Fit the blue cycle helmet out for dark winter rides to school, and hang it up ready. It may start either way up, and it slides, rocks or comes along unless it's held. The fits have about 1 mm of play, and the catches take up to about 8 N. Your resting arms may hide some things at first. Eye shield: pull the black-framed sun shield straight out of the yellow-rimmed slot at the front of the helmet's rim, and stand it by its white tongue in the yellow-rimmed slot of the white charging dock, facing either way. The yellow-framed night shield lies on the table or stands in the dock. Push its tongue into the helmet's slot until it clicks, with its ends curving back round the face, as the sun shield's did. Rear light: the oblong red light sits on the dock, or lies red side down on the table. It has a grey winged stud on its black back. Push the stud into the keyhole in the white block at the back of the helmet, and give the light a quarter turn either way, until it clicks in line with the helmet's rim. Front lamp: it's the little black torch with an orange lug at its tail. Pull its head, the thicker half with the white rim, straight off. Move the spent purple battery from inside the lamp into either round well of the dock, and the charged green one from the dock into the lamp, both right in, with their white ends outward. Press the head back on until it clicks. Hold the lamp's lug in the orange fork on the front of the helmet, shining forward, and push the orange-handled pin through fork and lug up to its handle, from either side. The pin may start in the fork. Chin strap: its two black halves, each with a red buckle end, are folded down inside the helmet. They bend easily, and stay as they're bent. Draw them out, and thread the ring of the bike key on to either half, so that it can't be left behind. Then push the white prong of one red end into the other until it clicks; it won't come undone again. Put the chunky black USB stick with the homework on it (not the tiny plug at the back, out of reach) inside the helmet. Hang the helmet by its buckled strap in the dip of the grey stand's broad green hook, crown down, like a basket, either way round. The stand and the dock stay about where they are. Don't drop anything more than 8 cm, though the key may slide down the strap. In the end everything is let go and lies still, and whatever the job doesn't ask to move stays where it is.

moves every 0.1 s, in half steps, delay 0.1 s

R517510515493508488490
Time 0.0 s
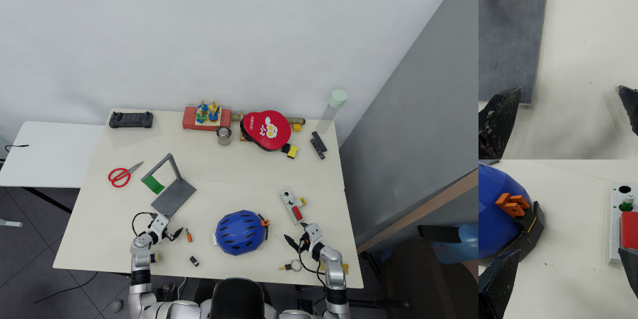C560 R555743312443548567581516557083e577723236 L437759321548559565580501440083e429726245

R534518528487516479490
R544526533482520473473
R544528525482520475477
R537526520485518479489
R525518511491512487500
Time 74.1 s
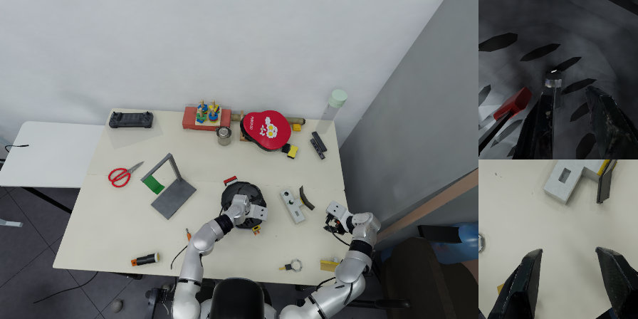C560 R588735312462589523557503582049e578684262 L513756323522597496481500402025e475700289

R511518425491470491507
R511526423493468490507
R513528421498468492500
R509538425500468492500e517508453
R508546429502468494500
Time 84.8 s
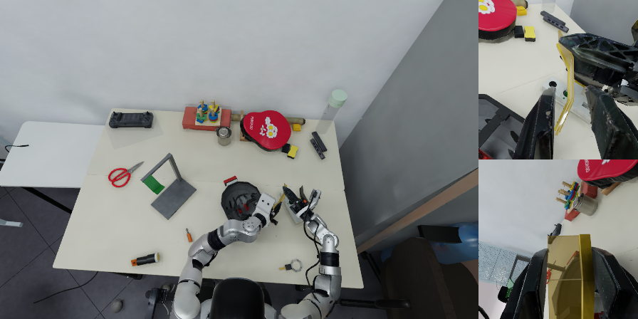C560 R545719344446505584537591519036e573719259 L539717330562537569578481440025e471716285

L515518523498496502500
L511516519
L507512514
L507510514
L507508514
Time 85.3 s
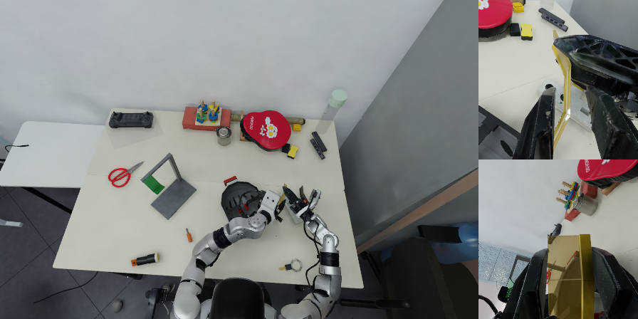C560 R545719344446505584537591519036e573719259 L542720333561538569579481442025e474715285

L507508516
L507510516
L503508512
L500506508502500502475
L500502504502500500475
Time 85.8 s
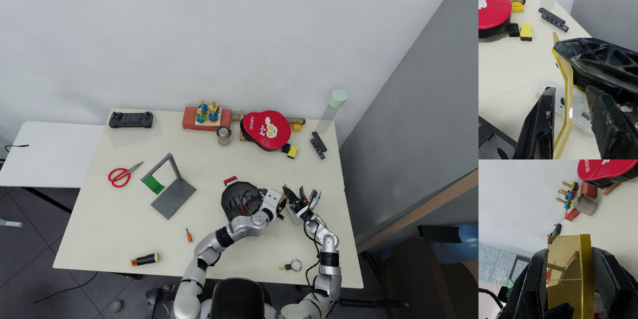C560 R545719344446505584537591519036e573719259 L544721335561539569579480442011e476714285

L498502504502500502489
hold
hold
hold
hold
hold
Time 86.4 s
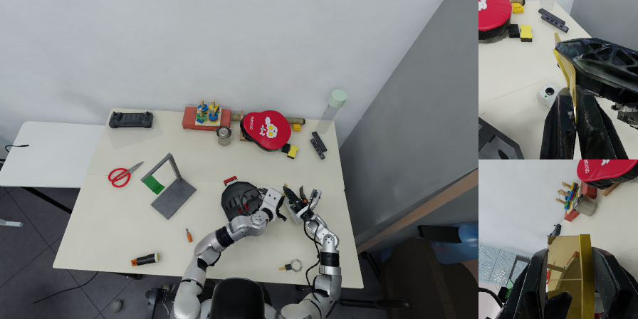C560 R545719344446505584538591518036e573719259 L544721336561538570579481441003e476714285

hold
hold
R498502500500500500521
R498502500500500500521
R500502500500500500514
hold
